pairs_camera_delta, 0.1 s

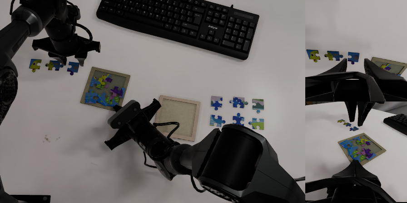R -88 23 880, -58 -44 69, 74 -64 21, 0. L -211 -109 904, 0 41 91, 100 4 -1, 39. Camera 852, -1 -33 -94

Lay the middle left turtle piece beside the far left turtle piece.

R: position x=+0 y=+0 z=+0 | L: position x=+12 y=+6 z=-8 rotation rx=+0.0 ry=-3.8 rz=-11.4
